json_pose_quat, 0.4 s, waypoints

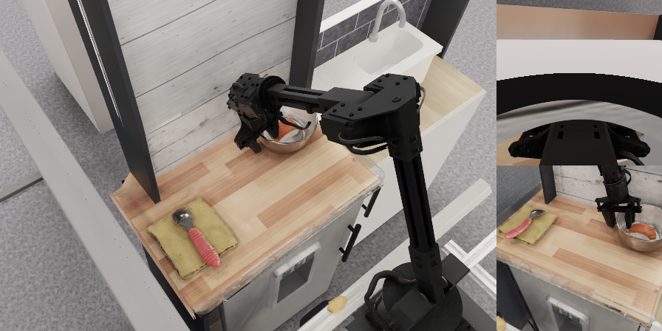R 379 -31 30, 0 -26 -97, 2 -97 26, 31. Camera -24 306 707, 45 -34 -83, -60 -80 0
{"arm": {"position": [0.379, -0.031, 0.030], "rotation": [0.130, 0.991, 0.009, -0.002], "gripper": 0.031}}

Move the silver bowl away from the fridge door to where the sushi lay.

{"arm": {"position": [0.376, -0.018, 0.067], "rotation": [0.128, 0.992, 0.008, -0.004], "gripper": 0.032}}
